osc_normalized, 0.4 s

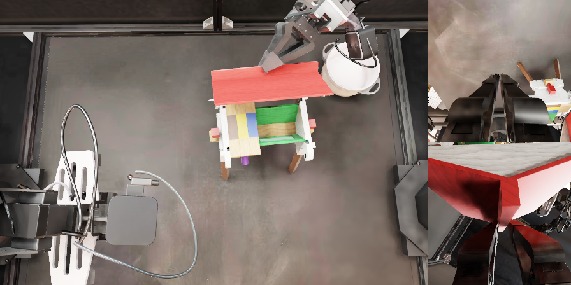R 224 -82 242, -67 65 -36, -51 -5 86, 10. L -3 140 241, 0 -30 -95, 100 0 0, 0. Camera 4 -1 705, 20 1 -98, -1 -100 -1

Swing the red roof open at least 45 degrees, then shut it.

[0.012, -0.007, 0.008, -0.006, 0.001, -0.012, 1.00, 0.000, 0.000, 0.000, 0.000, 0.000, 0.000, 1.00]
